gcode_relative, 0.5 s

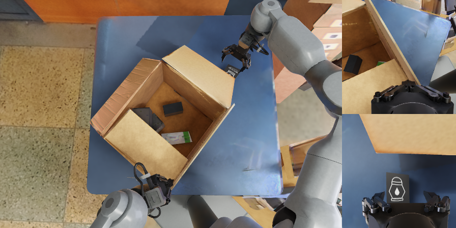R 466 -571 175, -5 22 -97, 98 19 -1, 89. L 293 -48 358, -14 -40 -90, -95 32 0, 0. Camera 357 -101 1138, 13 -12 -98, -68 -74 0

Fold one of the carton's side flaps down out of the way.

T1 G91 G1 X21.6 Y11.2 Z63.8 A1.3 B0.2 C0.1 S89.3
T2 G91 G1 X-61.5 Y-22.0 Z-24.4 A0.0 B-0.2 C0.0 S0.0
